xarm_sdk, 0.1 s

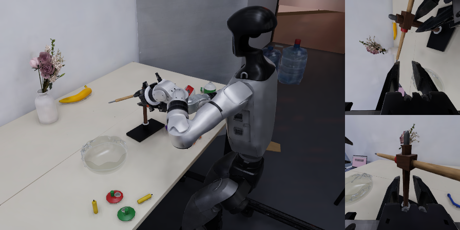R 383 72 142, 94 33 -1, 33 -94 -1, 29. L 347 155 199, 85 -17 -50, -51 -4 -86, 25. Camera -264 889 718, 46 -72 -52, -84 -54 0
right.set_servo_cartesian([383.4, 71.9, 142.3, -132.2, -88.9, -28.7])
right.set_gripper_position(285)
left.set_servo_cartesian([346.9, 155.4, 199.4, -120.1, -7.0, -97.5])
left.set_gripper_position(252)

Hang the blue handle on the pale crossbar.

right.set_servo_cartesian([381.1, 70.8, 142.3, -152.1, -89.3, -8.6])
right.set_gripper_position(286)
left.set_servo_cartesian([346.9, 155.5, 199.1, -120.1, -7.1, -97.4])
left.set_gripper_position(261)
